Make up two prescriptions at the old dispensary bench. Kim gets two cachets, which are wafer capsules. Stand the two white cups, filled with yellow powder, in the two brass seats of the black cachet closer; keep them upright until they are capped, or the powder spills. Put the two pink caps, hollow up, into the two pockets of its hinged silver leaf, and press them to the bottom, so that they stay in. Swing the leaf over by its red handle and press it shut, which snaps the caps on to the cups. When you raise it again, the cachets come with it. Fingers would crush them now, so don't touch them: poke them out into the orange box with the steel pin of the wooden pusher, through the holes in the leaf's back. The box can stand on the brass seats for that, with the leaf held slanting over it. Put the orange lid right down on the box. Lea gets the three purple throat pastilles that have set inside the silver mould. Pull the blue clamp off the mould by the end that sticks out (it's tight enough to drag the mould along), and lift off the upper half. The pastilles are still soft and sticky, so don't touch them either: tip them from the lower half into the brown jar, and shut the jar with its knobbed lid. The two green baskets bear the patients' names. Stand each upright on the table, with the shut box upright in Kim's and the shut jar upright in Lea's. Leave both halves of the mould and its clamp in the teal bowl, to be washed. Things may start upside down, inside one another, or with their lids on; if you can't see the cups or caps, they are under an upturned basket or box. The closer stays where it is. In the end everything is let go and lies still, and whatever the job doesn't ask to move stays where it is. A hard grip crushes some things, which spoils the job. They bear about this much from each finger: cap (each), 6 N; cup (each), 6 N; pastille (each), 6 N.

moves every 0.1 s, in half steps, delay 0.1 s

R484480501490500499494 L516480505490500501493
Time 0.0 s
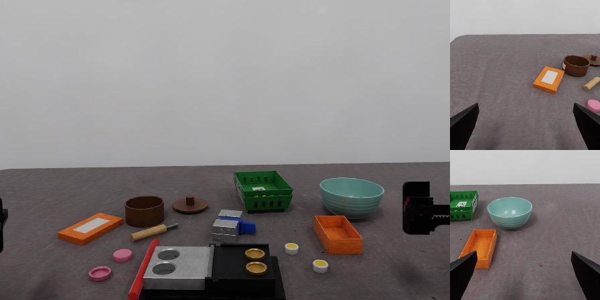C513 R569545372503525597600499498092 L418547362506523597600498495092

R468462502480498499494 L531460510480500501493
R456436506474500499487 L541436516472496500487
R450430505466502500490 L545432519464494502490
R446428503462502500486 L549430517462494502486
R448434501460504500490 L549434515460494502490
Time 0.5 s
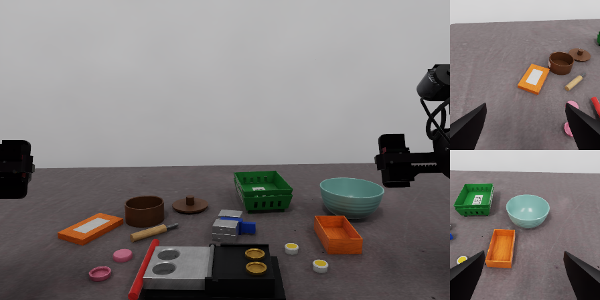C513 R557531374499543590600497503075 L429533365508542590600499492074

R448436499458502498486 L549436513458494504486
R448438499458502498490 L549438513458496504490
R448436499460502498486 L549440511458496504486
R448438497458502498490 L552440509458496504490
R446436495458500496480 L554440509456496504479
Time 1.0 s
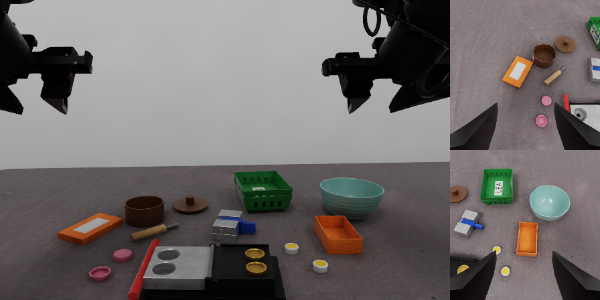C513 R542513377498569572600496506052 L442514371505568573600498494052

R444438493456498498484 L554442507454498503484
R454450491460500496492 L544452502460498504491
R463460490464500496500 L536460498464500506500
R483484487478500497500 L518484495476500505500
R499502488488502497500 L502504492488500503500
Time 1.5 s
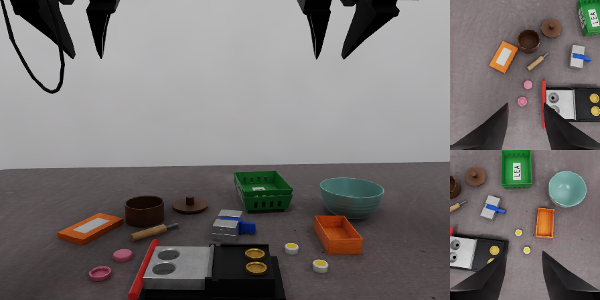C513 R530498379498586551600497509034 L455500375504586551600498496034

R504504492494502498500 L498506494
hold
R500504498 L500506500
R500506500 L500506500
L500504500
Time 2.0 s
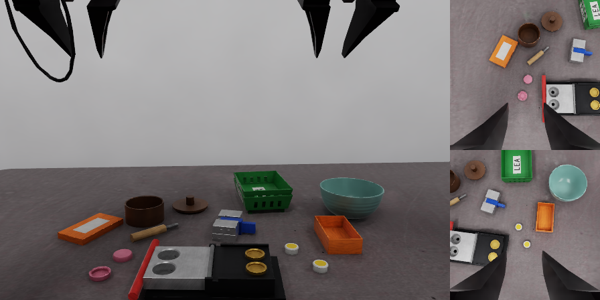C513 R530498378499587549600497508034 L454500374503587549600499496034

hold
hold
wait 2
R498520504
R497540510496500500500
R493554518494500502500
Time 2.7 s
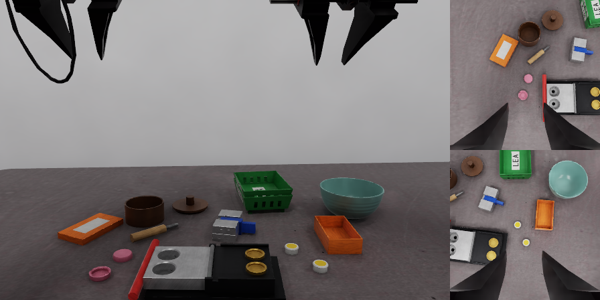C513 R530502378500589547600496508034 L455500374503588548600499496034

R491562522496498502500
R491556520498498502500
R489554521498498502500
R489558523496498504500
R489564523496498504500
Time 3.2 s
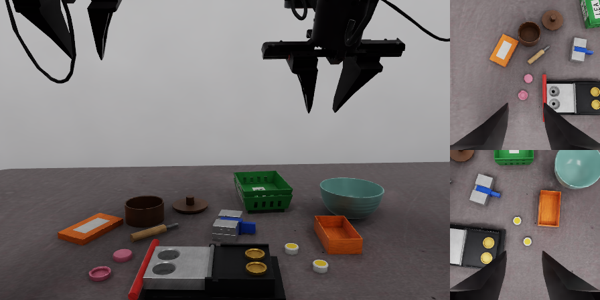C513 R529518382501591541600496508034 L455500374503588548600499496034

R489566523496498502500
R489566523496498502500
R489566523496498502500
R489566525496498502500
R489568525494498502500
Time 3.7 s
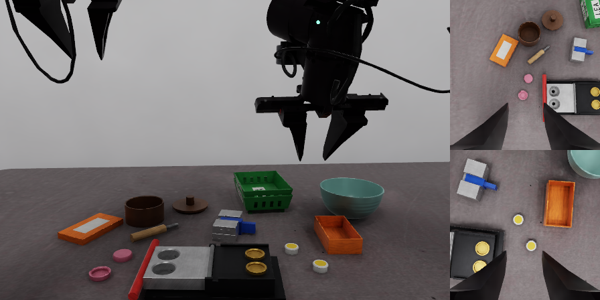C513 R527535386501594534600496508034 L455500374503588548600499496034

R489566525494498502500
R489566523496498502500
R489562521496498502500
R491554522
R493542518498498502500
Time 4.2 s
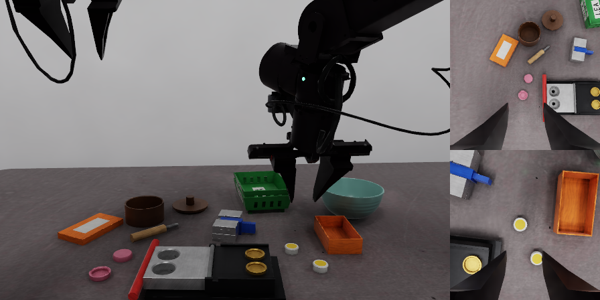C513 R526552390501596528600497508034 L455500374503588548600499496034

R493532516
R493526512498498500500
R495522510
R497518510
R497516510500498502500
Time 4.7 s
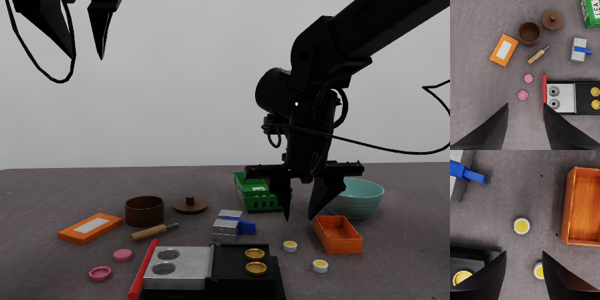C513 R525560392501597526600497508034 L455500374503588548600499496034

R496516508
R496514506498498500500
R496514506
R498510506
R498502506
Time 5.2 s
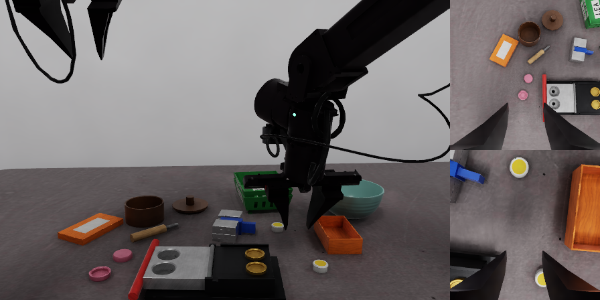C513 R524564393501597524600497509034 L455500374503588548600499496034

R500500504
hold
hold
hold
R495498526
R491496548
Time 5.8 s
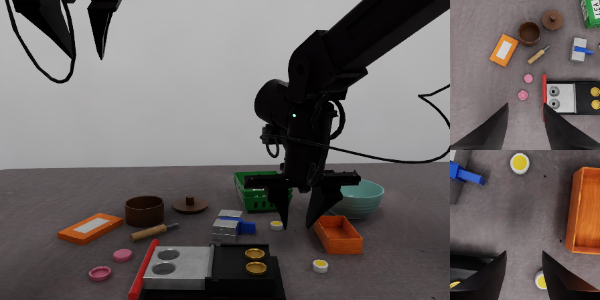C513 R524564394501597524600497509034 L455500374503588548600499496034

R493494562
R495496558
R495498550
R496498540
R497498520
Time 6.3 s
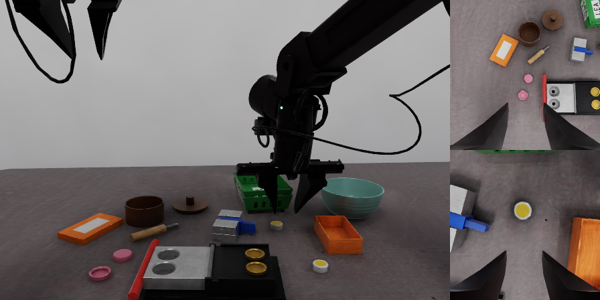C513 R522563408500597525600497509034 L455500374503588548600499496034

R497502514
R497504516
R499504520
R499504516
R499502514
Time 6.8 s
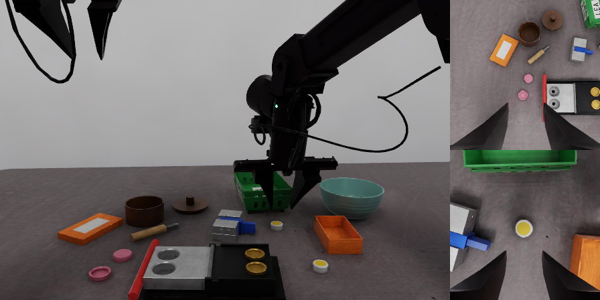C513 R521563413500597525600497509034 L455500374503588548600499496034

R497504512
R499504514
R499504512
R500502506
hold
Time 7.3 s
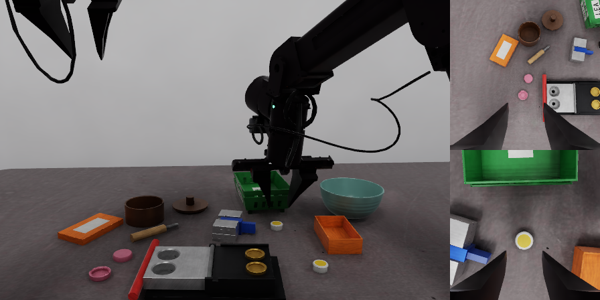C513 R521564416500597525600497509034 L455500374503588548600499496034

hold
hold
R500522502
R498544506
R498550508
R497542510
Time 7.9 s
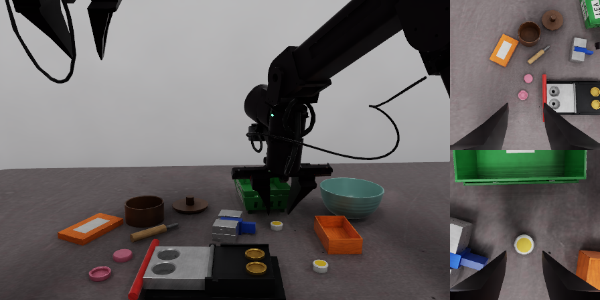C513 R521569416501597524600497509034 L455500374503588548600499496034

R497524510
R500516508
R500508504
R500504502
R500502500502500500486
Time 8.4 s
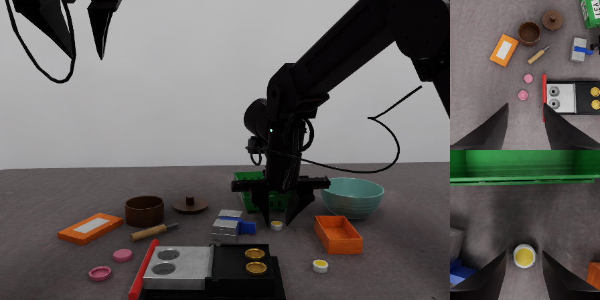C513 R521573418501597524600497509034 L455500374503588548600499496034

R500502500502500500486
R500500502502500500492
hold
hold
hold
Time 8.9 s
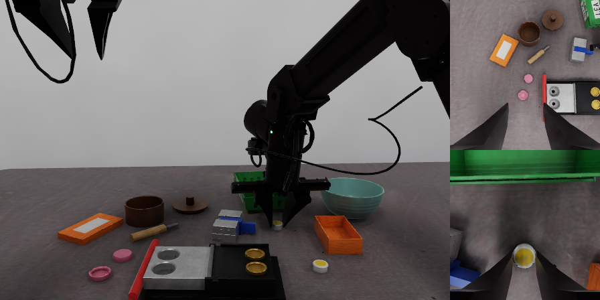C513 R521574418500597525600497509022 L455500374503588548600499496034

R498476494
R497452490
R486432459500504500500
R478426431500506500500
R475448416498506500500
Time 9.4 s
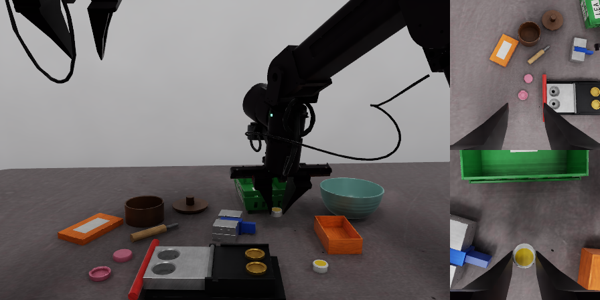C513 R518563412500597526600498509022 L455500374503588548600499496034

R476472421496506500500
R482484427496508498500
R491490451498506498500
R489496451500506498500
R487502445500506498500
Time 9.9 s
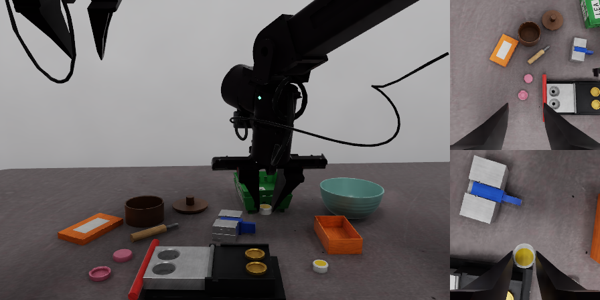C513 R513559396501597524600498506022 L455500374503588548600499496034

R481500443
R483498453502506500500
R493498476502506500500
R497504484502506500500
R497508482
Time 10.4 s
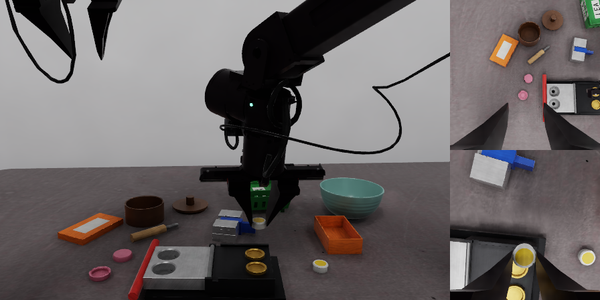C513 R509559386501597524600498506022 L454500374503588548600499496034

R495508480
R493504484
R495502488
R499502490
R499504490
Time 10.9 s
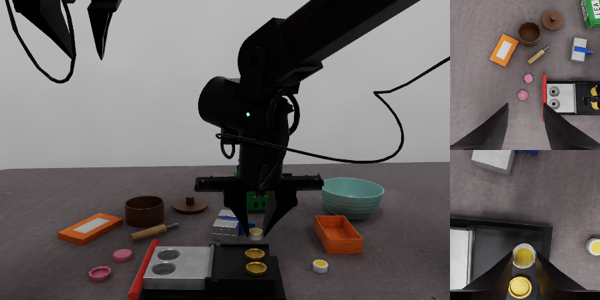C513 R508561382501597524600498505022 L454500374503588548600499496034

R499504490
R498502492502504498500
R500498496
R504498500
R504498502
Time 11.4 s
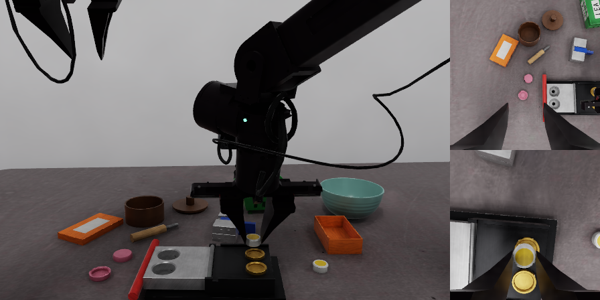C513 R507562380501597524600498504022 L454500374503588548600499496034

R504498502
R504498500
R504498500
R504498500
hold
hold
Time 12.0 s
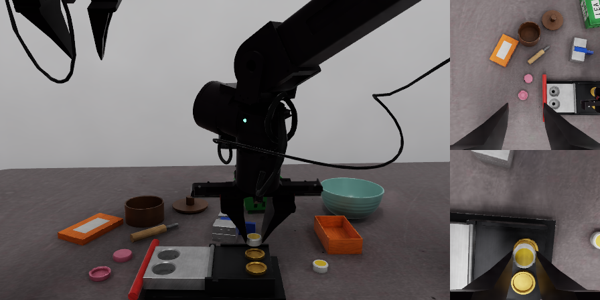C513 R507562380502597524600497503022 L454500374503588548600499496034

hold
hold
R500506498
R502512498
R500514498
R498514500
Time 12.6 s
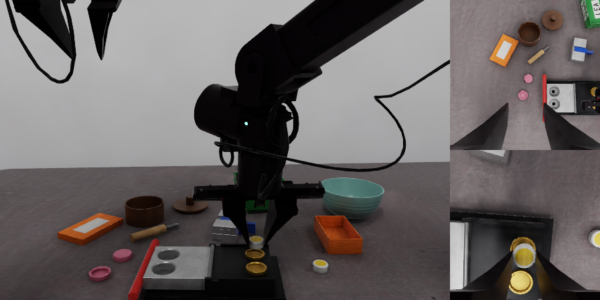C513 R508563379503597524600496503022 L454500374503588548600499496034

R496516502
R496512502
R496510502
R498512500
R498510500
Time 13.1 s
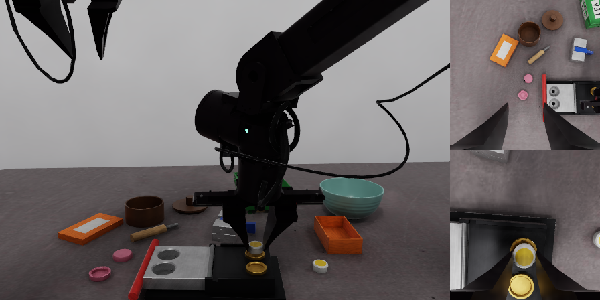C513 R508566379502597525600497503022 L454500374503588548600499496034

R498508502
R498506502502500500507
R498504502502500500507
R498504500500500500505
hold
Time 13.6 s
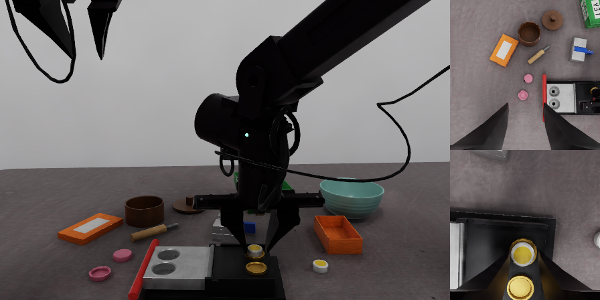C513 R508566379502597525600497503028 L454500374503588548600499496034

hold
hold
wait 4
R500480496500500500505
R500462492500500500505
R528454494500498500500
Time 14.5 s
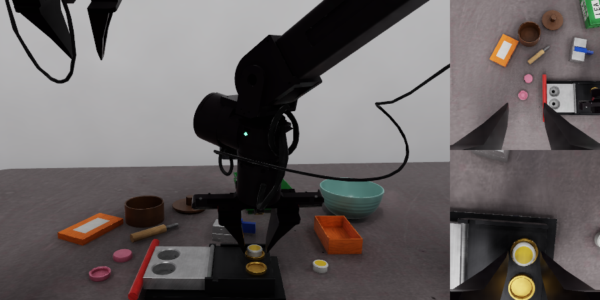C513 R507565379502597525600497503032 L454500374503588548600499496034

R556456497
R558468497498496498500
R562488498498492498500
R562504500498492500500
R560506505498494500500
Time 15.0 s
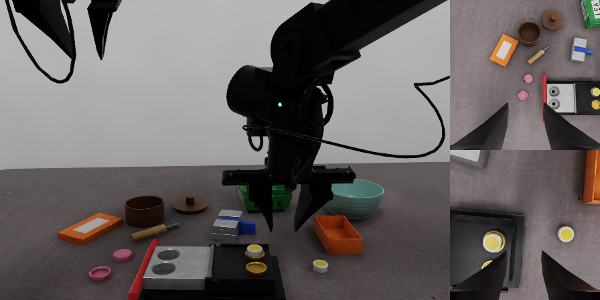C513 R521558379503597525600496504033 L454500374503588548600499496034

R544502506500492502500
R522500503502494502500
R516506503
R514512503500496502500
R516512503
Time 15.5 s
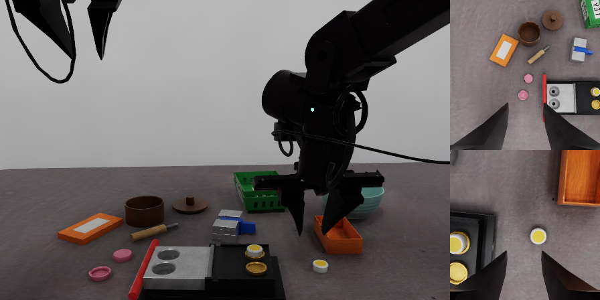C513 R528560380502597525600496507033 L454500374503588548600499496034

R512510503
R510508503502496502500
R510506503
R508506502
R508506502
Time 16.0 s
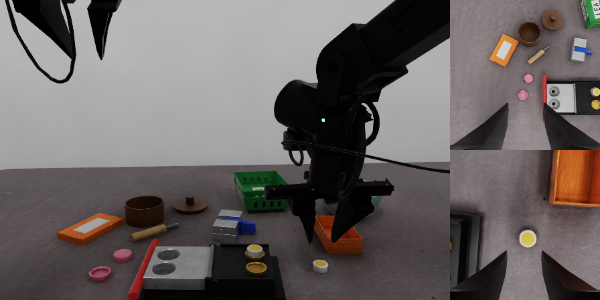C513 R531563380502597525600496508033 L454500374503588548600499496034

R506504502
hold
R498496502
R498496500
R498496500
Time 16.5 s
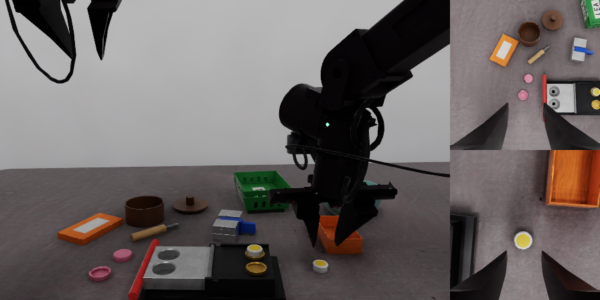C513 R532564380502597525600496508033 L454500374503588548600499496034

hold
hold
hold
R500520504
R500542508
R499548510
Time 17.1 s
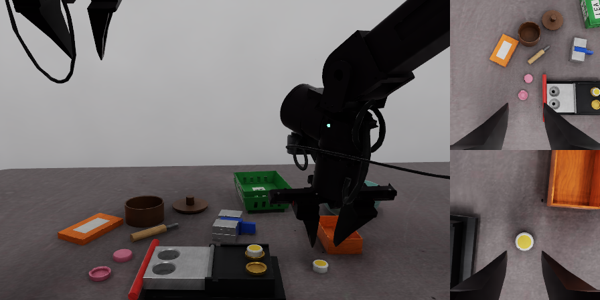C513 R532566381501597525600497508033 L454500374503588548600499496034

R497540510500498500500
R497526510
R498518506
R500510502
R500506500
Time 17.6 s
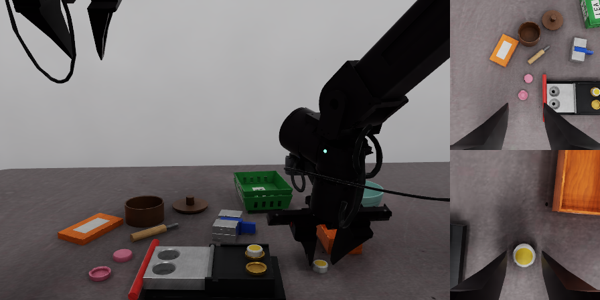C513 R532573382500597525600497509033 L454500374503588548600499496034

R500504500498500500487
R500504500498500500487
R500504500498500500493
hold
hold
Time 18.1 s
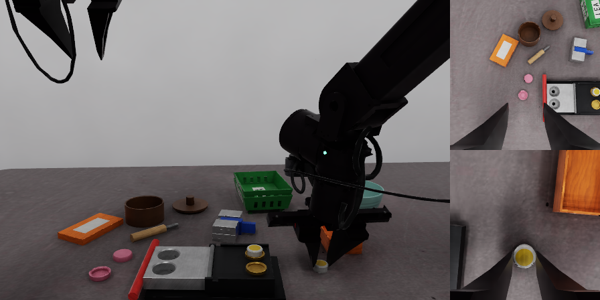C513 R532573382500597525600497509022 L454500374503588548600499496034

hold
R498480498
R496458496
R483428489500502500500
R471410480500506500500
R450418467500508498500
R436434458498508496500
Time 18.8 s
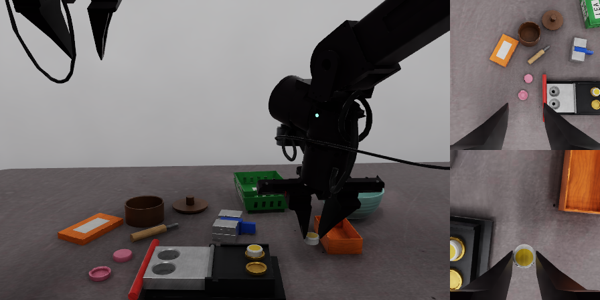C513 R526560381499597525600499509022 L454500374503588548600499496034

R436472458498508498500
R448502465500510498500
R461514474500510496500
R467508484502508498500
R478510493504506498500
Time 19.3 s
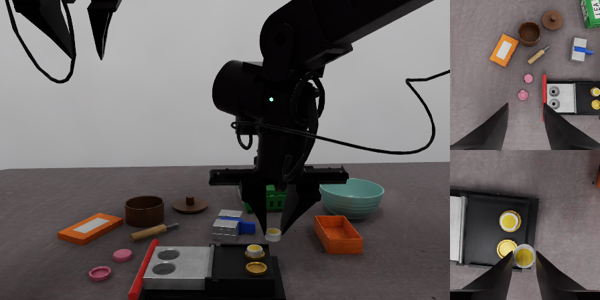C513 R512556372500597523600498506022 L454500374503588548600499496034

R488516497504506498500
R492516500
R494514500
R494512500
R496512502
